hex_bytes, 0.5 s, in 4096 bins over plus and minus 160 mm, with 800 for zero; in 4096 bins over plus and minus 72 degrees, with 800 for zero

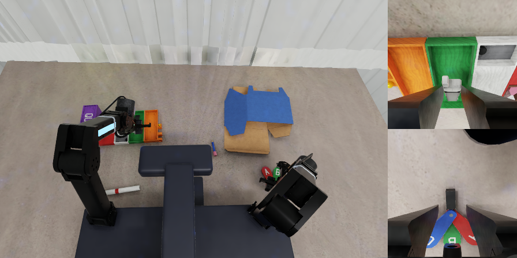R 336 902 217, 0 100 0, -93 0 36, 42. L -260 880 491, -3 93 37, -100 -1 -7, 22. Camera 945, 1 87 49, 100 -1 0

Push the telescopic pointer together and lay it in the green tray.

7EA81D8027F67F47E482D95C7FD99A7FC5DB800FFF
